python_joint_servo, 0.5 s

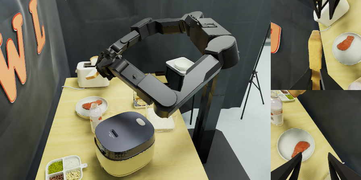R joints -68 45 83 -85 -49 6 19, 587 -167 254, 70 52 -49, 71 -57 41, 50. L joints 66 -28 -56 84 2 -46 -11, 573 22 339, 51 -72 -47, -57 13 -81, 10. Camera 498 1072 922, -9 -82 -56, -99 11 0
right.servo_j([-1.179, 0.788, 1.445, -1.490, -0.850, 0.103, 0.328])
right.gripper.move(0.050)
left.servo_j([1.143, -0.494, -0.975, 1.464, 0.035, -0.801, -0.196])
left.gripper.move(0.010)

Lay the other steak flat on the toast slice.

right.servo_j([-1.139, 0.589, 1.395, -1.379, -1.161, -0.255, 0.772])
right.gripper.move(0.065)
left.servo_j([1.164, -0.550, -0.958, 1.474, 0.050, -0.819, -0.155])
